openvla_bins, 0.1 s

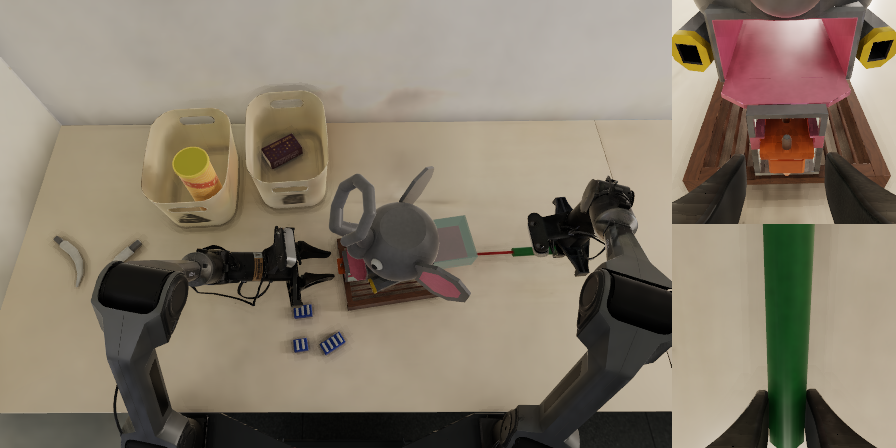R 467 52 915, 9 42 90, -5 -90 42, 18. L -21 85 881, 92 2 39, 15 90 -40, 42. Camera 915, -1 -42 -91

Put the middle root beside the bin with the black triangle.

128 128 128 128 128 128 6 128 128 128 128 128 128 112
